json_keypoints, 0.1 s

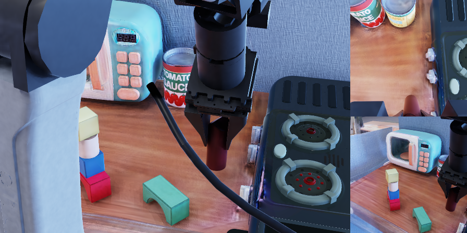R 330 -99 75, 39 1 -92, -1 -100 -1, 25. Camera -250 -185 499, 81 20 -55, 24 -97 0
{"arm": {"points": [282.6, -99.7, 185.0, 329.8, -76.3, 74.9, 329.5, -121.1, 74.3]}}

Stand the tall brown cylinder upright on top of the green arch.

{"arm": {"points": [227.8, -56.0, 218.2, 277.0, -37.3, 108.7, 276.7, -75.6, 108.7]}}
